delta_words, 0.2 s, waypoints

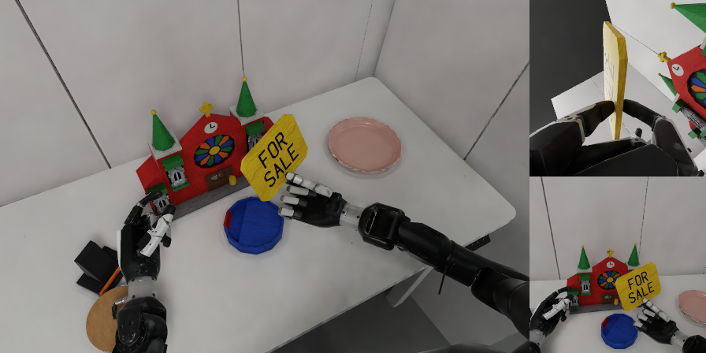R 35 599 453, -67 -74 5, -56 54 63, 6, tips -6 136 173, -4 163 173, -9 118 108, -35 125 113, -59 129 105. L -195 597 387, 60 -50 62, -65 14 74, 35, tips 8 120 181, 8 178 179, 12 122 112, 39 125 116, 64 129 106. Camera 789, 0 80 60, 100 0 0

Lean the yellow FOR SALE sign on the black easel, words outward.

R left 38 up 3 away 9 tipaway 6 tipleft 1 close 6t500500500i500500500 L left 1 down 1 tipaway 0 close 2t500500500i500500500
